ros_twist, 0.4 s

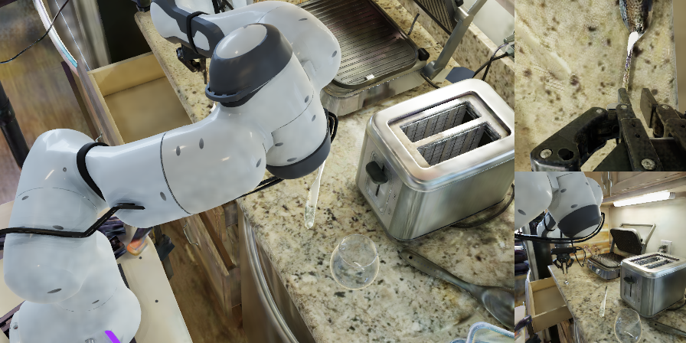R 376 416 55, -2 0 -100, -98 21 2, 17. Camera 47 -547 1052, 25 55 -80, 91 -42 0

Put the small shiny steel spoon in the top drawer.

twist: {linear: {x: 0.003, y: -0.009, z: -0.019}, angular: {x: -0.01, y: -0.02, z: -0.04}}
gripper: {position: 0.049}
